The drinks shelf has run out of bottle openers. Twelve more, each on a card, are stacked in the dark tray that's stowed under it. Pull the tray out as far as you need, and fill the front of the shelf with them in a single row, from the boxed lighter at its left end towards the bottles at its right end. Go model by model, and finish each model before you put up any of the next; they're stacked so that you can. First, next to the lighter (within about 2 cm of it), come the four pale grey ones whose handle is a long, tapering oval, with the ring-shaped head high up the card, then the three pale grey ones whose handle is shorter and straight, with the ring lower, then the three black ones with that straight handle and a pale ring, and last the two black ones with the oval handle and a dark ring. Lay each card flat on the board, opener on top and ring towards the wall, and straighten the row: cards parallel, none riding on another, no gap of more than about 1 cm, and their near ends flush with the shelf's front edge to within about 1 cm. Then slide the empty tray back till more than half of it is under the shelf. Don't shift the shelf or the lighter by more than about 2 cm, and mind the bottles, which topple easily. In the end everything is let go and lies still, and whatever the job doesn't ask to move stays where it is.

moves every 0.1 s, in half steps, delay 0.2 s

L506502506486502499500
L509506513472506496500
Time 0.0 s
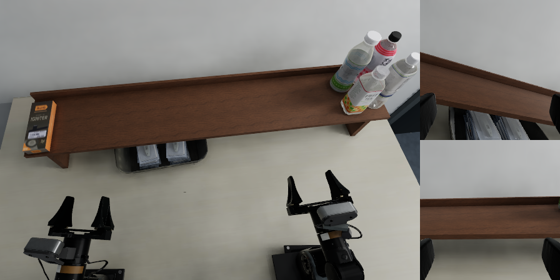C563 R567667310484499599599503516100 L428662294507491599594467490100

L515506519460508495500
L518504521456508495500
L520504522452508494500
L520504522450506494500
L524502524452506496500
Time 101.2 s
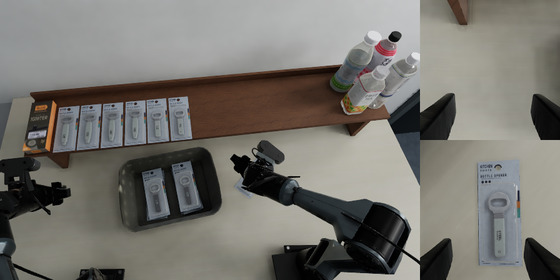C563 R538702325516590540576515437066 L396679303495590543599500512066

R506504498
R504502498
hold
hold
hold
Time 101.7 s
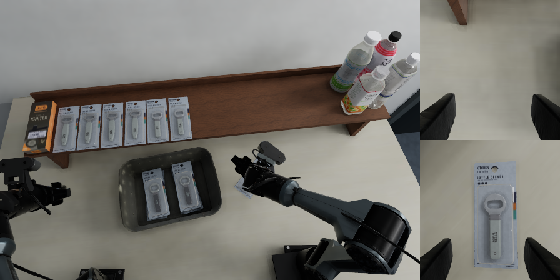C563 R539703325517590540577513437066 L396679303495590543599500512066

hold
R505528512496500498500
R512554523492500495500
R512550521492500495500
R510562521492498493500
R512572523491498491500
R511560517492498493500
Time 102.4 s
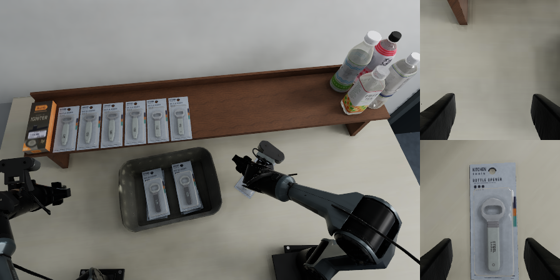C563 R541709327519591538577511437066 L396679303495590543599500512066

R507556511492500493500
R504558504492500493500
R502556502492502495500
R500548504494502496500
R500530502
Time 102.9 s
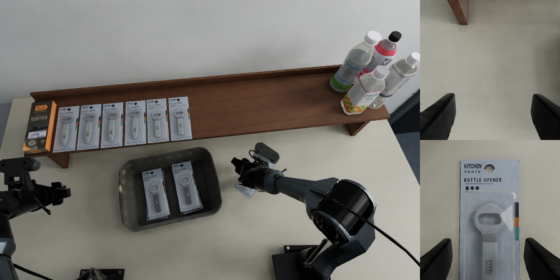C563 R542720329524591534578503438066 L396679303495590543599500512066

R500518504
R498508504
R498506504
R498506504
R498506504
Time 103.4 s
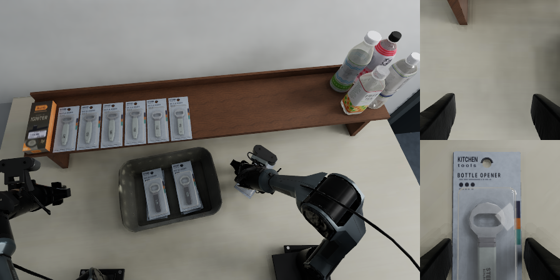C563 R543724329526591532578500437066 L396679303495590543599500512066

R498506504
R498502504
R498500504
hold
R498500500500500502472
R500502500498500500472
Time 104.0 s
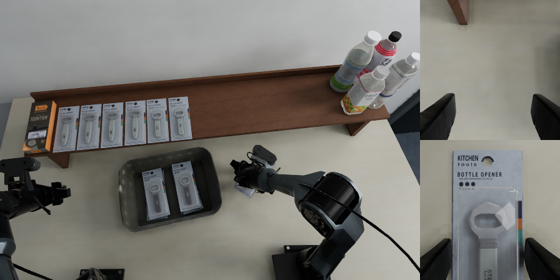C563 R542725330525591532578500437066 L396679303495590543599500512066

R502472498502500502485
R502442496504502504494
R504402496504502504494
R506374494504502502494
R504362494502500502504
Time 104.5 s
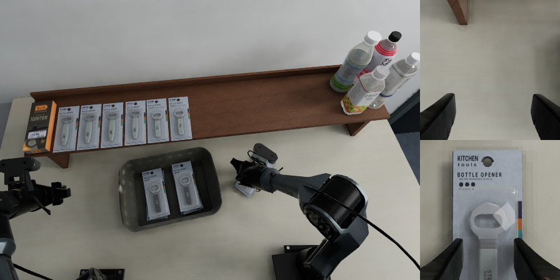C563 R542720330524591533578503437046 L396679303495590543599500512067

R507358490502500502500
R505358488504500504500
R503358488508498505500
R486374503512490505500
R468388520514480505500
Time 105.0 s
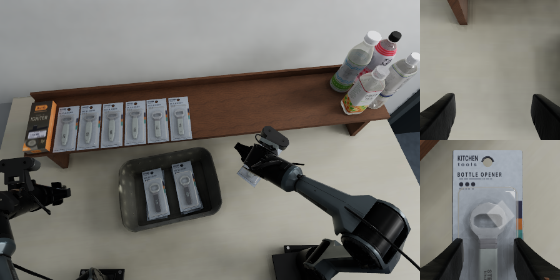C563 R542693331521591537577508436046 L396679303495590543599500512067

R449432536508472501500
R440466546500468496500
R440494548496468494500
R436508547493466489500
R434508549491464489500
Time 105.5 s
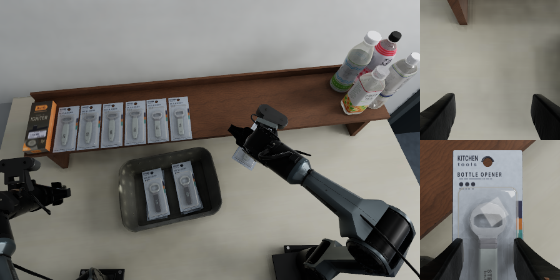C563 R534676338514588545585513448046 L396679303495590543599500512067

R440506546493468491500
R442504546496468494500
R440504548498468496500
R440502550500468496500
R436502551502466496500
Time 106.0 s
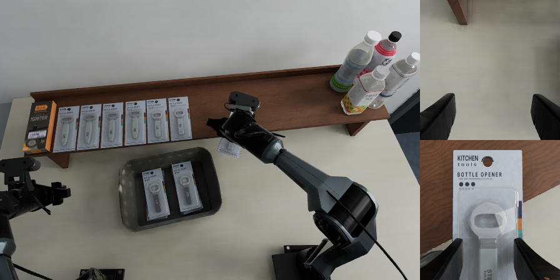C563 R521679349509589544595506469046 L396679303495590543599500512067

R434500555502466498500
R438500551504468498500
R442500548502470500500
R449498540502472498500
R455496535502476500500
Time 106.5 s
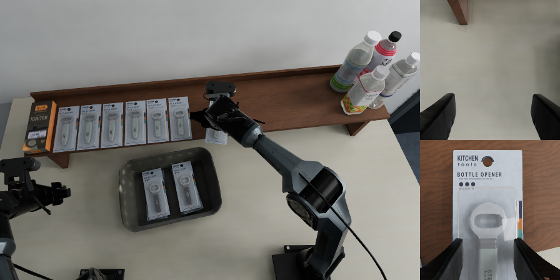C563 R508681360502589545599503490046 L396679303495590543599500512067

R464496525500480498500
R475496518500486498500
R479496512500488500500
R483494511502490502500
R483494509502492502500
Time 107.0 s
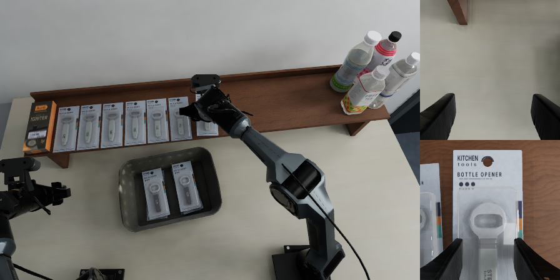C563 R500682367496589546600502504046 L396679303495590543599500512067

R483492511504492502500
R483492511504492502500
R483492511504492504500
R485490507504492504500
R490490505504494504500
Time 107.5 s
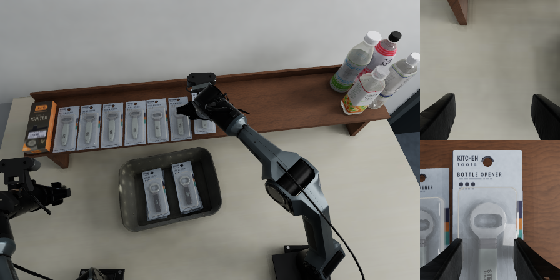C563 R498683370495589546600501509046 L396679303495590543599500512067

R492488503
R492488501
R494490502
R494488502
R494490502
R496492500
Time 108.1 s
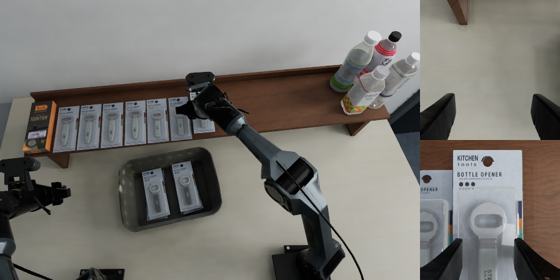C563 R497683370493588547599502511046 L396679303495590543599500512067

R498492500
R498492500
R500494500
R500494500
R500494498
R500496498
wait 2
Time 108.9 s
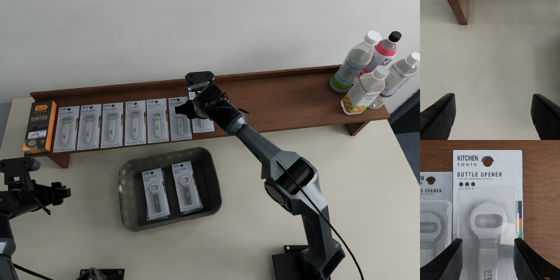C563 R496682371492588547599503512046 L396679303495590543599500512067

hold
hold
R502518496496502498509
R502534494492502495500
R502542494492500493500
R502550494492500493500
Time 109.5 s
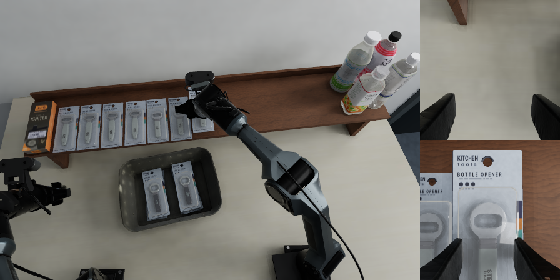C563 R496682370492588547599503512047 L396679303495590543599500512067

R502554496492500493500
R500552498492502493500
R500540498494502494500
R502530498496502496500
R502522498
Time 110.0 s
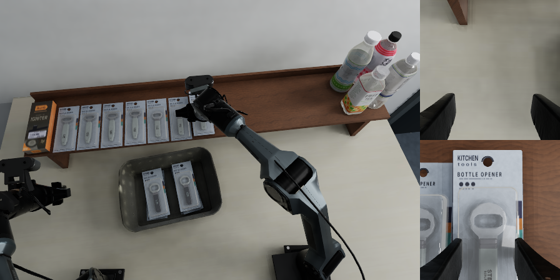C563 R496687370493589545599501512047 L396679303495590543599500512067

R502520498
R502518498
R502518498
R502516498
R502512500
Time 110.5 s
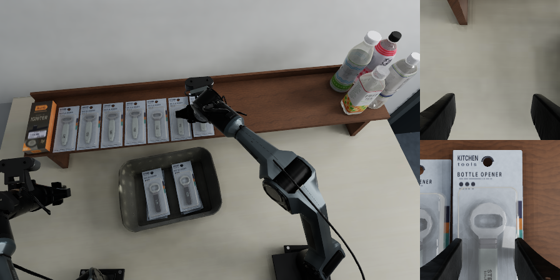C563 R496688370494589544599501512047 L396679303495590543599500512067

R502508500
R502504500
R502506500498500498514
R500506500498500498511
R500470496502500502505
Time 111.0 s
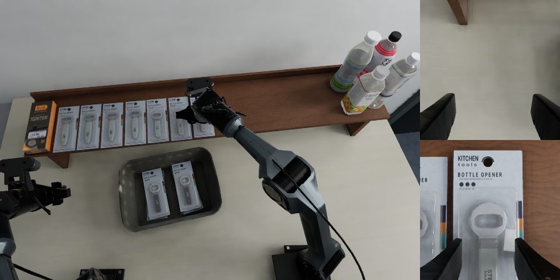C563 R497690370495590544599500511050 L396679303495590543599500512067

R501430492504500506500
R493422465504498506509
R485424441505494508509
R481444432504494506505
R482472424500494506500
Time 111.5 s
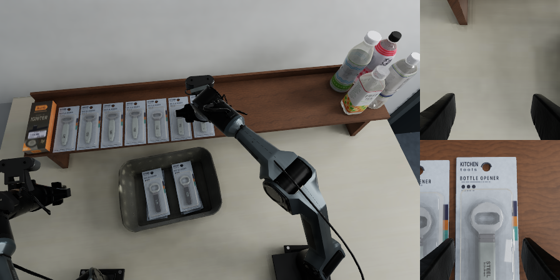C563 R497684368494589545599501511064 L396679303495590543599500512067

R482490422498494504500
R482496416498494504500
R480502416500496506500
R478506416500496506500
R478510418500496506500
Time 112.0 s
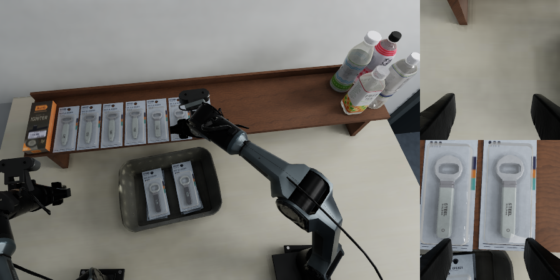C563 R493681351491590543599502516066 L396679303495590543599500512067

R480516420500496506500
R482520422500496506500
R482522422500496506500
R486510449500496506500
R486512449500496506500
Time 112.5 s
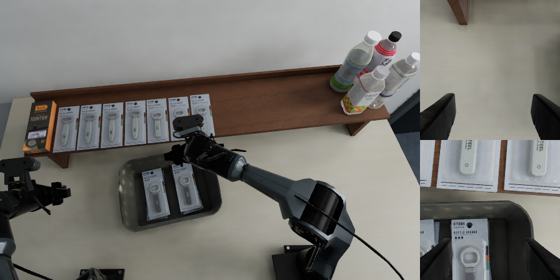C563 R489687334488590541598504520066 L396679303495590543599500512067

R486512447500496506500
R488516445
R488514449500498504500
R490504467
R494500473
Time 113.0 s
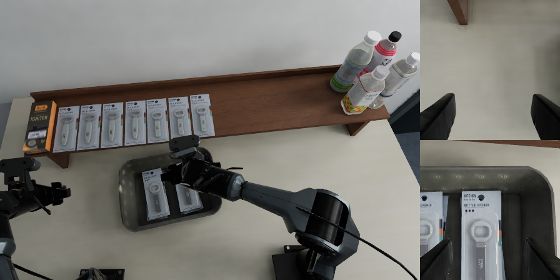C563 R486692322486591540597505523066 L396679303495590543599500512067

R496498478500498504500
R496500478
R496498480
R496498480
R495498482
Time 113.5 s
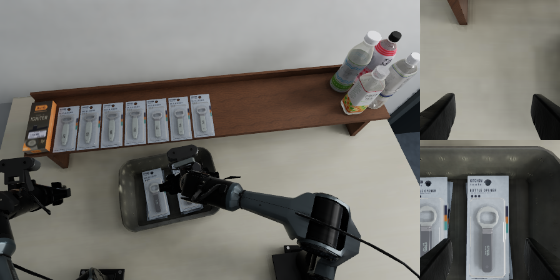C563 R485695317485591539597505524066 L396679303495590543599500512067

R495498484
R497496484500500504500
R499494490
R500492494
R500490498
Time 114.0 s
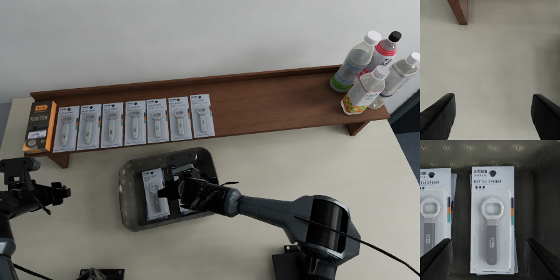C563 R484696314485591539597506524066 L396679303495590543599500512067

R500490498
R500490498
R500492498
R500496498
hold
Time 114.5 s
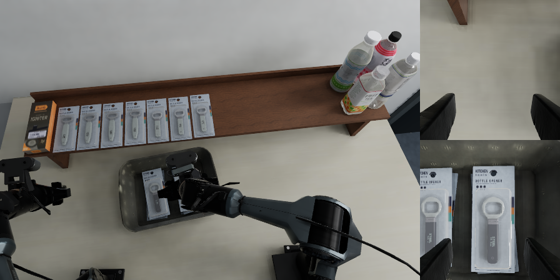C563 R484696314484590539597507524066 L396679303495590543599500512067

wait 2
R499528510498500496500
R498556520496502494500
R499554518496502494500
R500570522495504492500
R498580526495504490500
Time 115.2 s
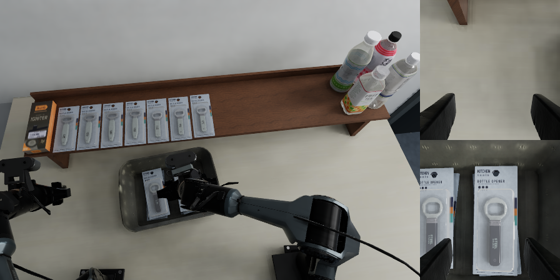C563 R483698314484591539597507524066 L396679303495590543599500512067

R498562522497502492500
R501558516499502492500
R499556512498500494500
R499554510498500494500
R503552508498500494500
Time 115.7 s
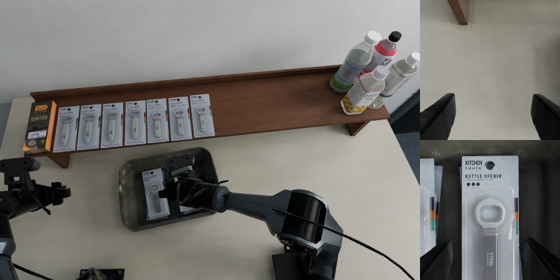C563 R483710317489593536597503523066 L396679303495590543599500512067

R506536506498502494500
R506522506
R506514506
R506510506
R506510506
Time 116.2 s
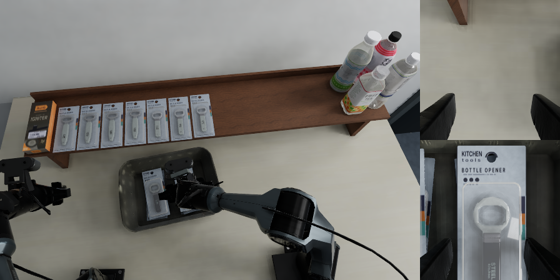C563 R483717317491593535597501523066 L396679303495590543599500512067

R504508506
R502504504
hold
hold
hold
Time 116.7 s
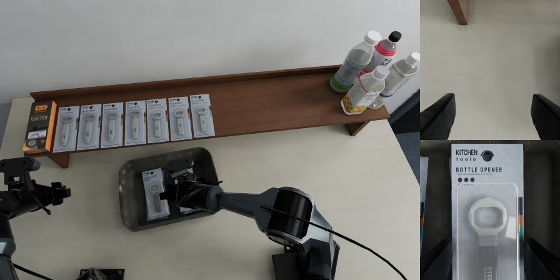C563 R484718317492593535597500522066 L396679303495590543599500512067

R500498502500500500472
R500500502500500500472
R502472500502500502485
R502444498502502504491
R502406498502502506492
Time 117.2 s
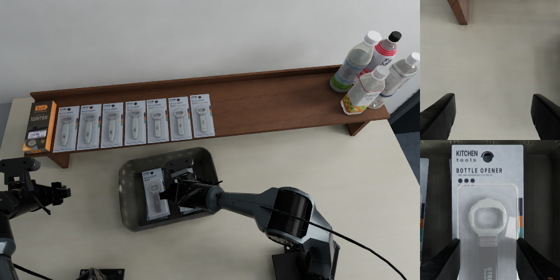C563 R484718317492593535597500522049 L396679303495590543599500512067

R500376498502500506492
R500362496502500506490
R502358494
R510364501500500504490
R517368509
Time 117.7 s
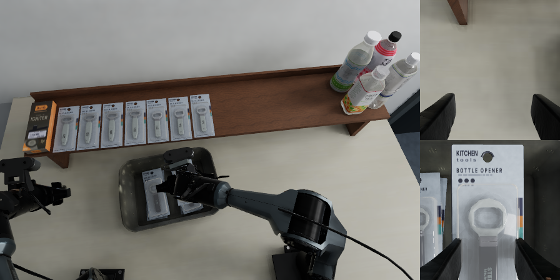C563 R483699319490592537598502521047 L396679303495590543599500512067

R529412534
R540452555500500504490
R543480565
R543492567500502502490
R539494569
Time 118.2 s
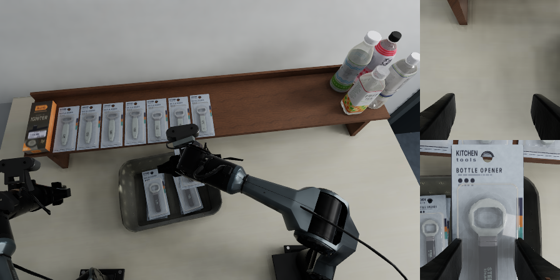C563 R488681326490592538598502519047 L396679303495590543599500512067

R535494569502500504490
R533494573502500504490
R531498573502502504490
R531500573
R533502573502500502490
